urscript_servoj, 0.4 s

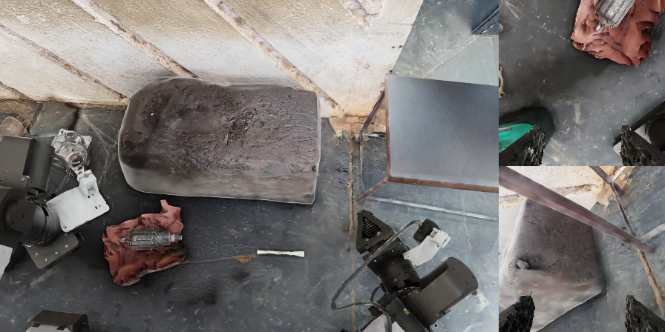R joints -47 50 10 -1 -61 25, 242 -275 119, 89 31 -32, -10 -55 -83, 61. L joints -2 58 65 -87 -1 48, 159 231 204, 19 3 -98, -75 -63 -17, 51. Camera -55 -81 963, 42 3 -91, 7 -100 0
servoj([-0.8205, 0.8682, 0.1822, -0.0130, -1.0644, 0.4367]) # right
rq_move(89) # right
servoj([-0.0328, 1.0043, 1.1406, -1.5111, -0.0248, 0.8417]) # left
rq_move(115) # left

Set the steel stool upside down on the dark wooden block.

servoj([-1.1080, 1.2088, 0.1845, 0.7876, -1.3066, 1.1758]) # right
rq_move(76) # right
rq_move(114) # left
